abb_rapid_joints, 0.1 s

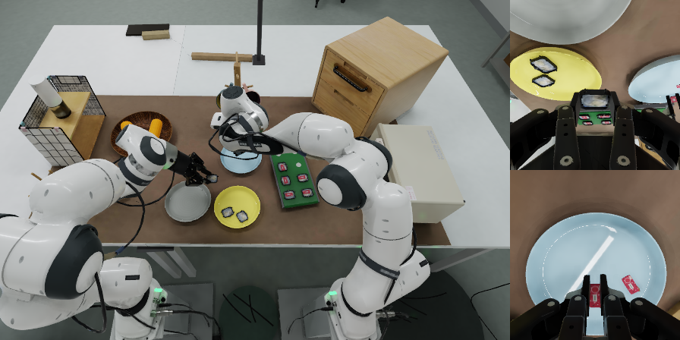R joints 22 32 17 -89 -14 122 -77, 546 47 68, 2 -1 -100, 83 56 1, 13. L joints 1 -17 -20 -150 -62 127 -65, 391 151 118, 1 -64 -76, 100 2 0, 37. Camera -156 -12 1037, 53 -2 -85, -1 -100 2
T_ROB_R: MoveAbsJ [22.3,32.1,17.4,-89.3,-13.7,121.6,-77.1], vmax, fine, tool0;
T_ROB_R: g_MoveTo 12.8;
T_ROB_L: MoveAbsJ [1.2,-17.4,-19.5,-150.4,-61.5,127.2,-64.9], vmax, fine, tool0;
T_ROB_L: g_MoveTo 36.8;

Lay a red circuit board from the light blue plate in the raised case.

T_ROB_R: MoveAbsJ [24.2,26.8,16.6,-91.2,-10.6,117.9,-63.2], vmax, fine, tool0;
T_ROB_R: g_MoveTo 0.0;
T_ROB_L: MoveAbsJ [1.2,-17.4,-19.5,-150.4,-61.5,127.3,-64.9], vmax, fine, tool0;
T_ROB_L: g_MoveTo 0.3;
